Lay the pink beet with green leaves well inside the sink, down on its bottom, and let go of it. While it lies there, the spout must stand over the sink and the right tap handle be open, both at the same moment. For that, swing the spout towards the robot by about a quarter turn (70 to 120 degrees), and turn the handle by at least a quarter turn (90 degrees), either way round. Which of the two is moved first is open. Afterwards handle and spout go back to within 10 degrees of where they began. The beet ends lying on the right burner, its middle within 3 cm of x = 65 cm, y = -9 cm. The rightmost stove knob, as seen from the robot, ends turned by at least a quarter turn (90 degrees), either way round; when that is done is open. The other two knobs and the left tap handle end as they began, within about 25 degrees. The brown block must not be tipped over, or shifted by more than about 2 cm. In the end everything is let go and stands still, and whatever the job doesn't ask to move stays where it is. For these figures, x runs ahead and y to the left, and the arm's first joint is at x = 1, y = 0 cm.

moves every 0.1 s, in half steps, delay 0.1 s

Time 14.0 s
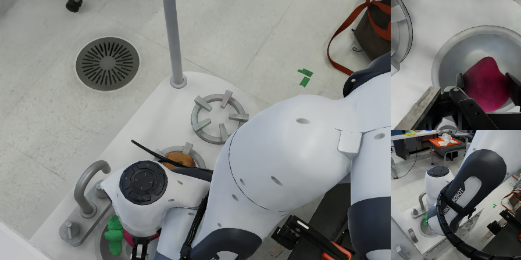C564 R477752311490599502492501400053e556601293

R496506494498506498490
R494506494498506498490
R494506494498506498490
R494506494498506498490
R496506494498506498490
R496506494498506498490
R496506494
R496506494
R496504494
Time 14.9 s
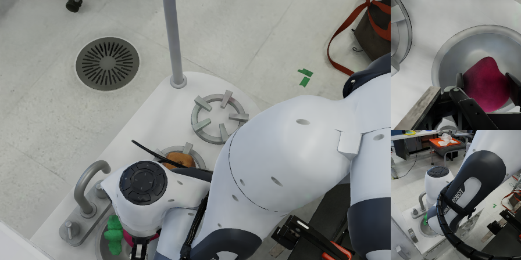C564 R477753311490599502490501400053e556602293

R498504494
R498504494
R498504494
R498504494
R498504494
R498502494
R498502494
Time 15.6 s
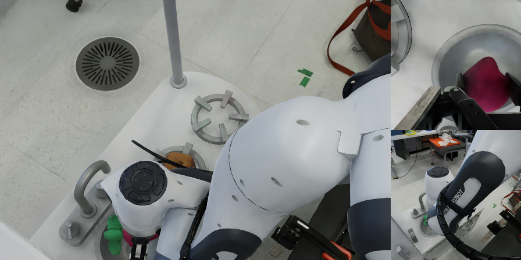C564 R477753311490600502489501401053e556602293

R498502494
R498502494
R500502494
R500502494
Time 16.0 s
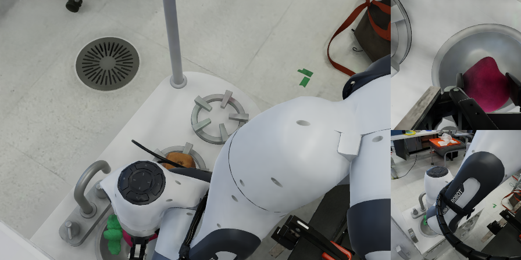C564 R477753311490600502489501401053e556603293

R500522490
R498544488500500502490
R498570484
R496590482500500506490
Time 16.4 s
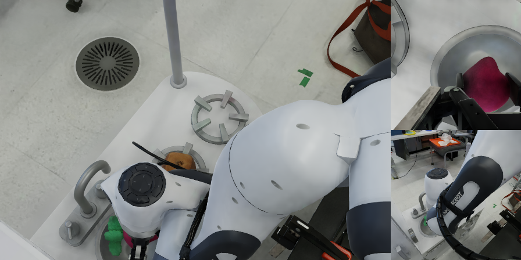C564 R477758310491600502489501401053e557608292

R496586484502500508490
R496574490502500510490
R494558494502500512490
R492546498502500514490
